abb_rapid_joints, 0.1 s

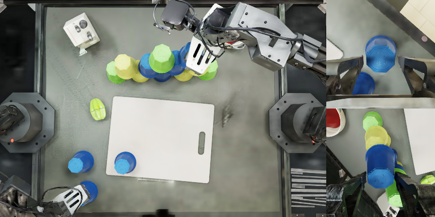R joints -25 5 -7 -2 80 1, 185 -84 240, 9 20 -98, -91 42 0, 49. L joints -50 -6 39 0 47 4, -240 258 80, -17 -14 -98, -62 78 -1, 54. Camera 2 1 850, 5 -1 -100, 0 -100 1
T_ROB_R: MoveAbsJ [-25.2,4.7,-7.3,-1.9,80.1,1.4], vmax, fine, tool0;
T_ROB_R: g_MoveTo 49.2;
T_ROB_L: MoveAbsJ [-50.3,-5.9,38.5,0.3,47.0,3.6], vmax, fine, tool0;
T_ROB_L: g_MoveTo 53.9;

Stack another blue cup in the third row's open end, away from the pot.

T_ROB_R: MoveAbsJ [-24.7,4.7,-5.0,-2.1,78.0,1.9], vmax, fine, tool0;
T_ROB_R: g_MoveTo 35.9;
T_ROB_L: MoveAbsJ [-50.8,-4.3,39.7,0.7,44.7,2.8], vmax, fine, tool0;
T_ROB_L: g_MoveTo 54.4;
